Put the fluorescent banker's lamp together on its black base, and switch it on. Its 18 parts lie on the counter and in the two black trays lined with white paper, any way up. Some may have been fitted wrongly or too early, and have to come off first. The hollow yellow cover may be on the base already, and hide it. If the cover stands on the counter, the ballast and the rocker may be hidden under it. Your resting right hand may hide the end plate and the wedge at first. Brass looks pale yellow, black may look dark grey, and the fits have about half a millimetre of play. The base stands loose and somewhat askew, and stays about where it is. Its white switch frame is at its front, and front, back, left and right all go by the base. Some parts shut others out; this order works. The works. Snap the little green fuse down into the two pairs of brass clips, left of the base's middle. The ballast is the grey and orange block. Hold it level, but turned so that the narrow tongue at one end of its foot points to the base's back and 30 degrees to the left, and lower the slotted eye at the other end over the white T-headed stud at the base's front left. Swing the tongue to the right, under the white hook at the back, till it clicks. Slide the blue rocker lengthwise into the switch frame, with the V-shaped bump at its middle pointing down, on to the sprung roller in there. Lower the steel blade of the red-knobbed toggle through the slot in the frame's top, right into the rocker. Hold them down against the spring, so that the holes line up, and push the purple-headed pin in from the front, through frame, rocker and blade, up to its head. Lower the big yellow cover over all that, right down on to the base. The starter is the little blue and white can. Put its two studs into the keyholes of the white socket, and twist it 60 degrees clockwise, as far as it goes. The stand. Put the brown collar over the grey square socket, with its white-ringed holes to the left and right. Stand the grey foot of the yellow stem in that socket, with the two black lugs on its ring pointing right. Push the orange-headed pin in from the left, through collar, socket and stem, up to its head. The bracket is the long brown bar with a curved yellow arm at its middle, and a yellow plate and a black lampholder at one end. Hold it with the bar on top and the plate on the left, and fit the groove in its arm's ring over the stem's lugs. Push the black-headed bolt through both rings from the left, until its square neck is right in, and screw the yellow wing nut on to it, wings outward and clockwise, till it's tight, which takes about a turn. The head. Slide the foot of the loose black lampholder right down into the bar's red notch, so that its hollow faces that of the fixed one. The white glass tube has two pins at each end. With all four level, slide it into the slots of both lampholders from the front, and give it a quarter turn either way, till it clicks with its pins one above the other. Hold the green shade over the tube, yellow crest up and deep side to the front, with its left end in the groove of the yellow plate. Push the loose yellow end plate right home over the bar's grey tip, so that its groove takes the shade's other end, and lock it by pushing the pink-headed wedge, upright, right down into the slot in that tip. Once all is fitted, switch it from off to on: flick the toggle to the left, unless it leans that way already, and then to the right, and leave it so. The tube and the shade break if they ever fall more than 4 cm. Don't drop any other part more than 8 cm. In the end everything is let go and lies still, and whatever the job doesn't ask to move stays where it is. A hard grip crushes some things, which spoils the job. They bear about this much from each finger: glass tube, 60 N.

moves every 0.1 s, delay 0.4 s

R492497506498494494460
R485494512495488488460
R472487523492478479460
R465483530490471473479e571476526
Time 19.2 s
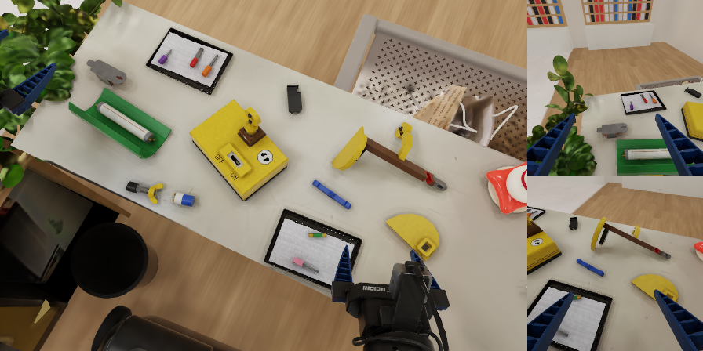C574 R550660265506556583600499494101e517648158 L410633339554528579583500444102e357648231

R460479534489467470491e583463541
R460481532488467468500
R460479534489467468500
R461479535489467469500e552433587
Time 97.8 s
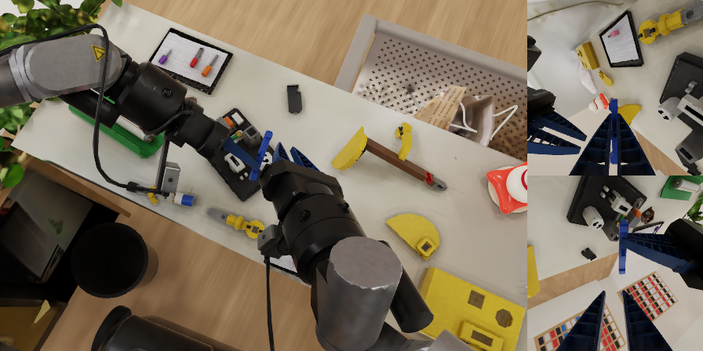C574 R510643302480560577413452515021e564573205 L498655298579548461462587531007e387607292

R443498480480488487500e461478557 L482499494459483503495
R462497490485490489500e468488542 L481500494458484504495
R474498495489492493500 L481500494458485504495
R491499500495497496500 L482499495458485503495
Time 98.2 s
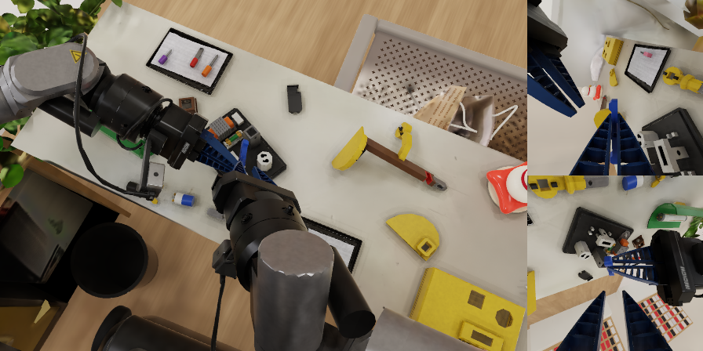C574 R490645292482577561409463520021e557568217 L492655296587526459459585467007e378615287

R496497502 L481499494458486502494e472518475
L482500494461487502494e474518474
Re502507502 L484499495464488501494
Re503507502 L488499496474492501494
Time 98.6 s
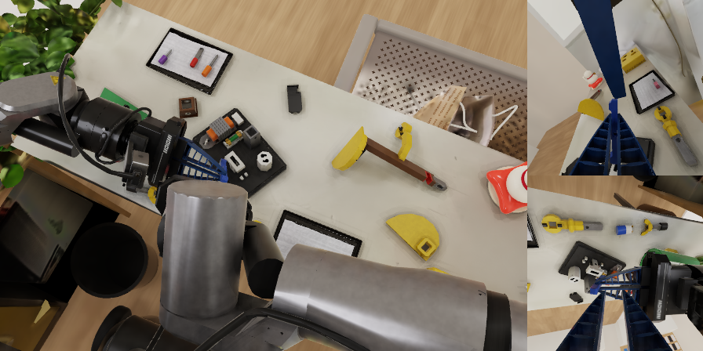C574 R479645288486588545404477515021e547563231 L485654294595508470470546417007e368621280

L491500497483495501494
L496499499492497500494
L498499500
hold
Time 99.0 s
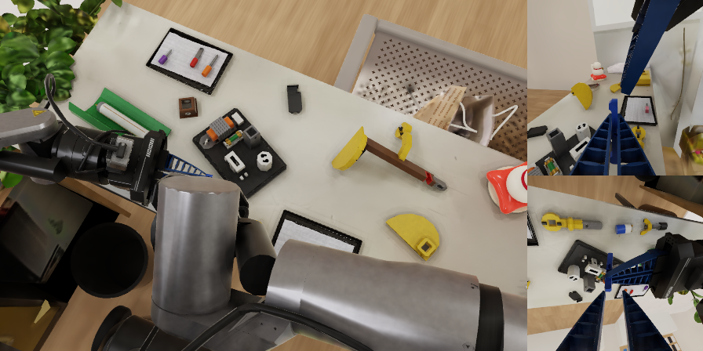C574 R479644289486588545404477515021e546563231 L479654291599498484484499401007e360626273

hold
hold
hold
hold
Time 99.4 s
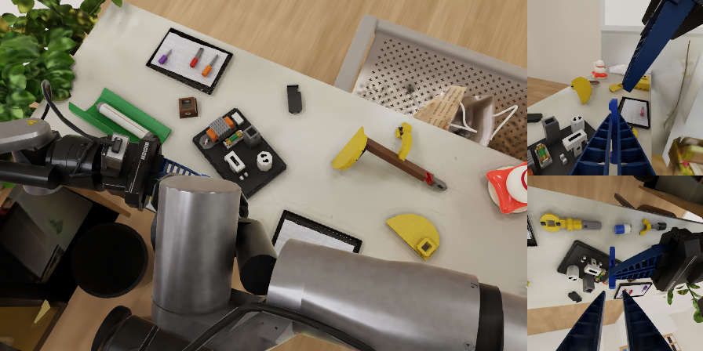C574 R479644289486588545404477515021e547564232 L478654291599497487486492401007e358626271

hold
hold
R500508504
R499516508501499499500
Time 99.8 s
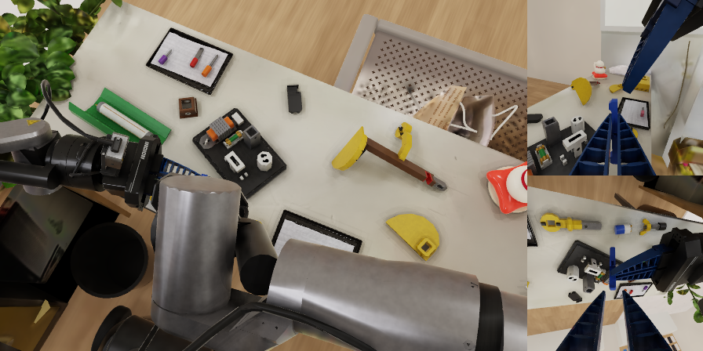C574 R479644289486588545404477515021e546565232 L478654291599496487486492401007e358626271

R499519507
R499517505
R500510502
R501505499
R500501499499500501479
R500501499499500501479
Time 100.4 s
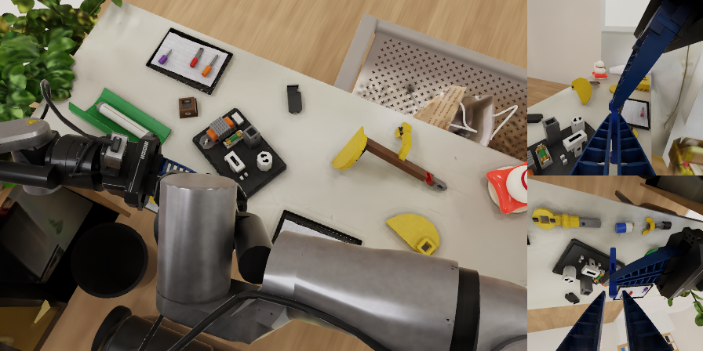C574 R478650292487588546403478514021e546567234 L478654291599496487486492401007e358626271

R501500500500500500490
R501500500500500500491
R501500500500500500491
R501500500500500500491
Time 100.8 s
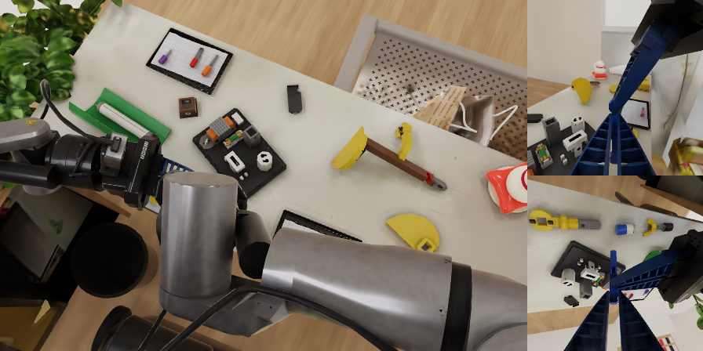C574 R478651292486588545403478514010e545568235 L478654291599497487487492401007e358626271

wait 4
L500500500500500500514
L500500500500500500513
L500500500500500500510
hold
hold
hold
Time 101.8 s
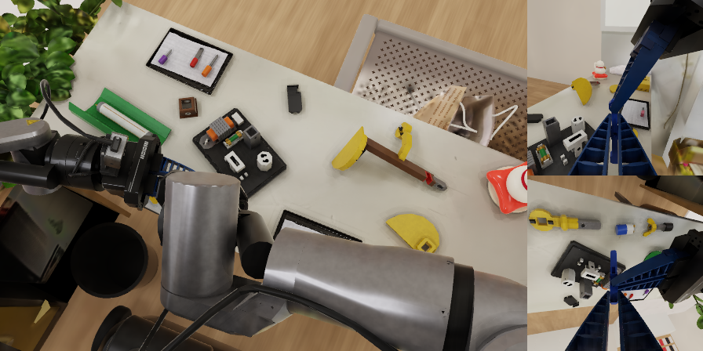C574 R478651292486588545403478514009e546568235 L478654291599496487487492401018e357626271

L490501501
L480501503
L477502505
L480502505
L488502504
L496502503
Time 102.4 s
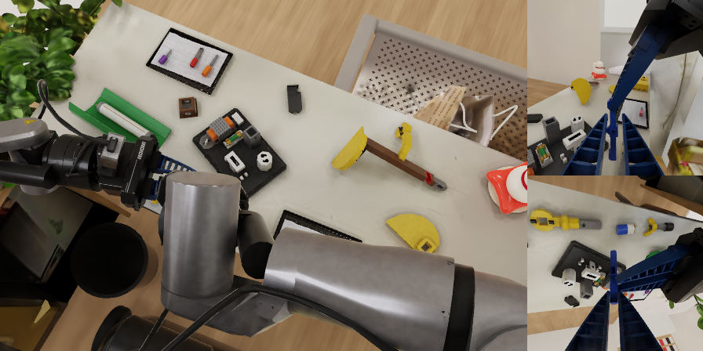C574 R478651292486588545403478514009e546568235 L474654291599496486486492401018e356625270

hold
hold
hold
hold
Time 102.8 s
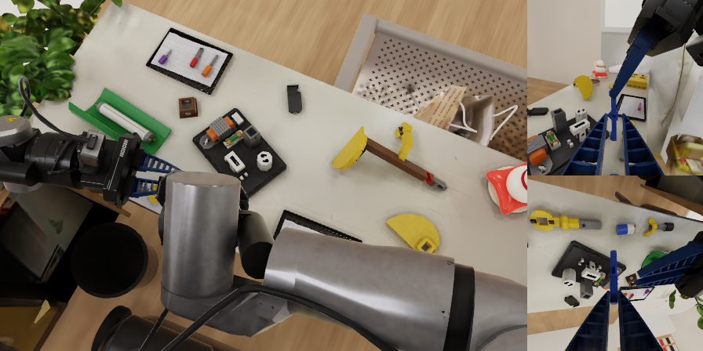C574 R478651292486588545403478514009e546569234 L469654292599496486486492401018e353623269

R504503498495504507491
R508506495490507513491
R518509494484514523491
R522511492480519530491
R528513494479525532491
R527514492479526532491
R527515491480527531491
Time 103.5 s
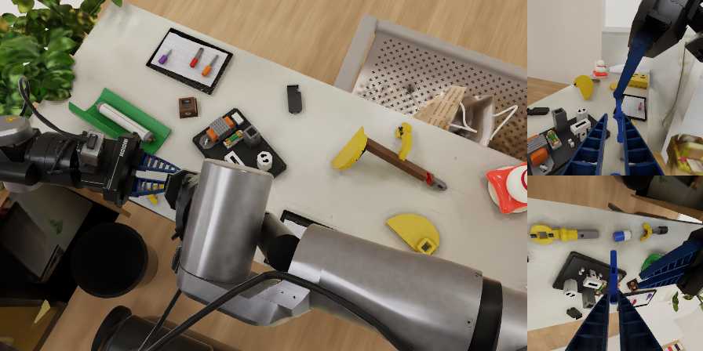C574 R480653289473590534410463525009e552572229 L469654292599496487486492401018e353623269

R528516492480529530491e517533465
R527518492481531529491e514532464
R526519491481533528491
R525521492482534526491
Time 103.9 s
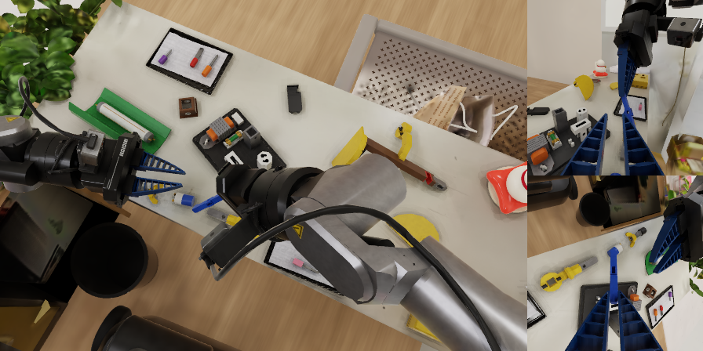C574 R489657286442578522449444565009e561581215 L469654292599496487486492401018e353623269

R524522493482535524491
R521524495482536522491
R518526497482536520491
R510528502484532517491
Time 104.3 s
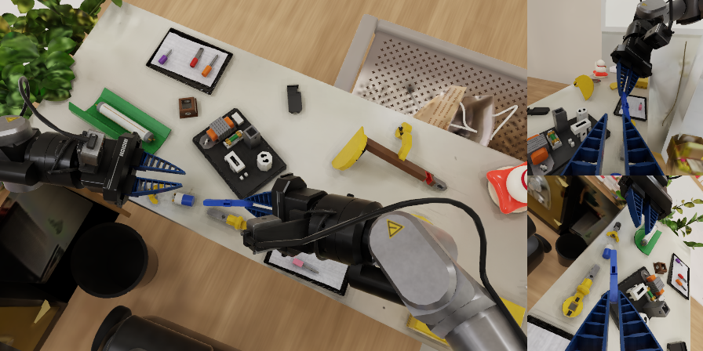C574 R498662284426558535507455589009e566592202 L469654292599496487486492401018e353623269

R504528506486528513491e497523490
R496523509490520509491
R493518510494513506491
R495510506497507503491
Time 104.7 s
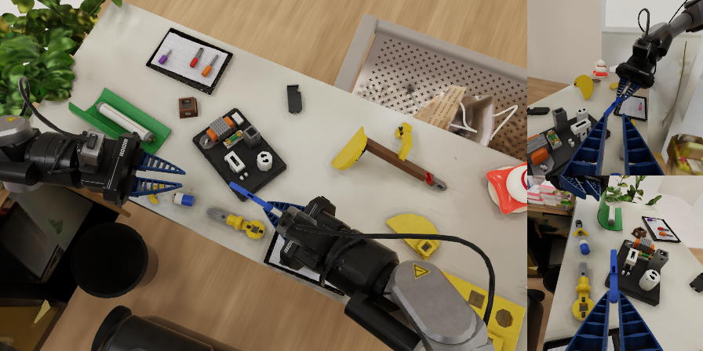C574 R506672285435549559560486578009e567598193 L469654292599496487486492401018e353623269

R497505500
R499501498
hold
hold
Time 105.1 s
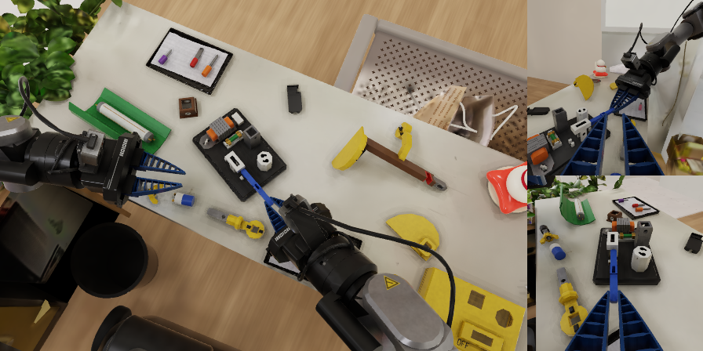C574 R504679289445550567577499564010e566604193 L469654292599496487486492401018e353623269

hold
R497501503499500500491
R494501507498500499491
R493501508
R494499506
R496500504
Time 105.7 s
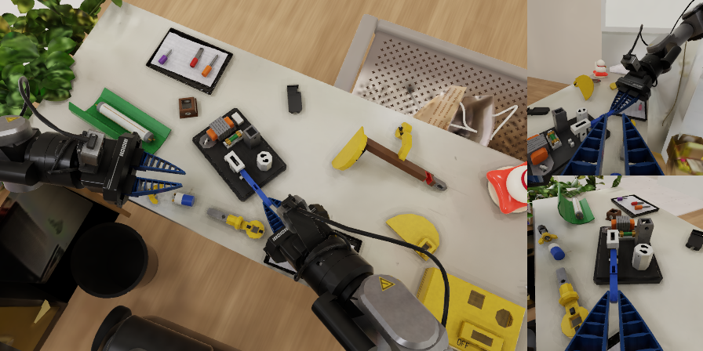C574 R504679289445550567577500564010e566605194 L469654292599496487486492401018e353623269

R496501504
R496501505
R497501504
R498501502
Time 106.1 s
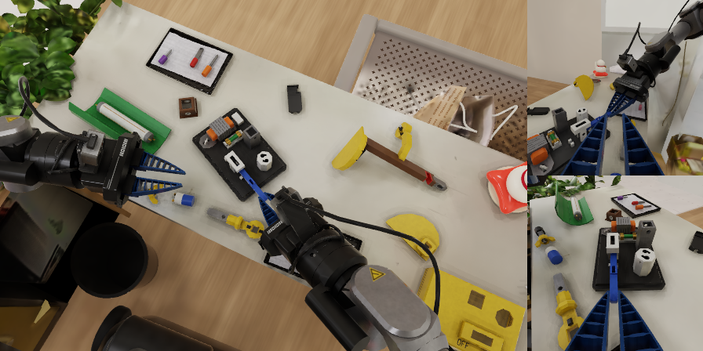C574 R502679292445552566577500564010e565604197 L469654292599496487486492401018e353623269

hold
hold
hold
R497501504
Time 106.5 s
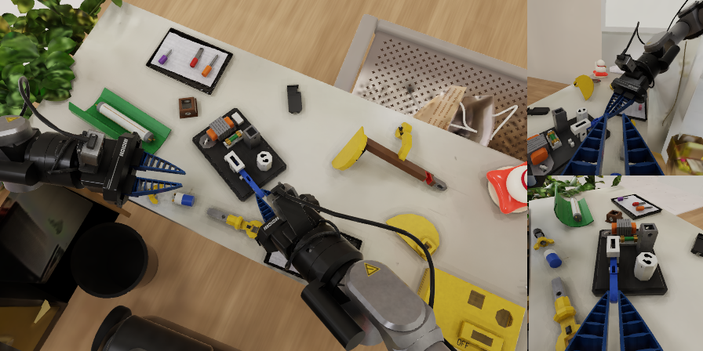C574 R500679293445551566577500564010e565604199 L469654292599496487486492401018e353623269

R494500508
R492499510
R491500511
R491500511501500499491
R491500511
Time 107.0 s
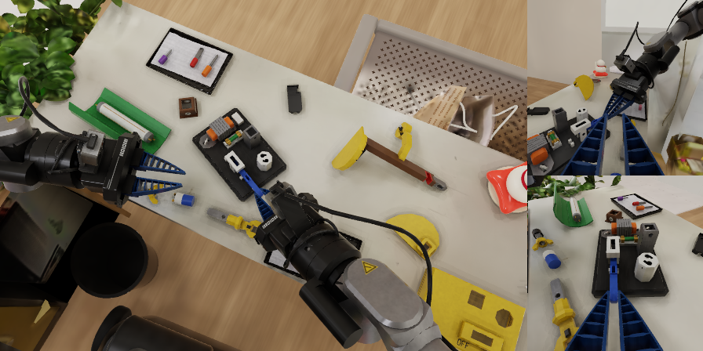C574 R499679294445552566577500564010e565605201 L469654292599496487486492401018e353623269

R492500510
R494500508
R497500504
hold
